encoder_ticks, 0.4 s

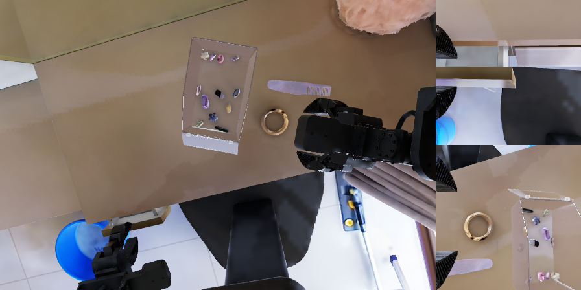R joints -62 -80 97 -148 -62 51 -5, 189 -157 140, 6 40 -92, 93 -35 -9, 71. L joints 57 61 -36 -139 -43 59 -15, 14 279 10, 21 1 -98, -98 -5 -21, 33. Camera 294 -64 855, -13 10 -99, -21 -98 -8
1344,1142,3154,367,1342,2626,1995,71,2699,2742,1640,469,1557,2724,1876,33

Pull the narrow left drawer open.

1344,1142,3154,367,1342,2626,1995,72,2624,2689,1604,573,1567,2672,1842,32
